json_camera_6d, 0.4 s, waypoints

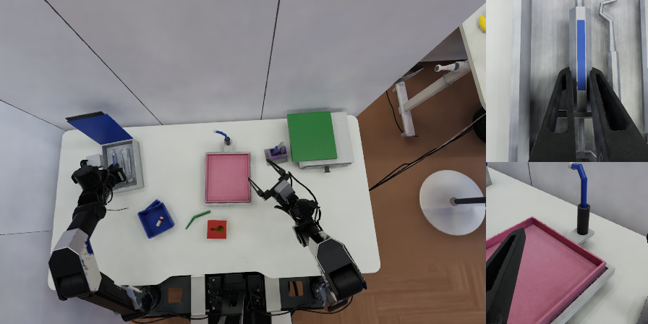R 56 30 814, -69 -71 16, 73 -67 14, 84. L -479 15 938, -13 -54 83, 98 -20 3, 14. Camera 960, -1 -20 -98
{"right": {"position": [0.056, 0.030, 0.814], "rotation": [-0.008, -0.209, -0.978, 0.727, -0.673, 0.138], "gripper": 0.084}, "left": {"position": [-0.479, 0.015, 0.938], "rotation": [-0.152, -0.819, -0.554, 0.979, -0.201, 0.028], "gripper": 0.014}}

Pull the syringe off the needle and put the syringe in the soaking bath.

{"right": {"position": [0.056, 0.030, 0.814], "rotation": [-0.008, -0.209, -0.978, 0.726, -0.673, 0.138], "gripper": 0.085}, "left": {"position": [-0.481, 0.018, 0.943], "rotation": [-0.153, -0.821, -0.550, 0.979, -0.201, 0.027], "gripper": 0.029}}
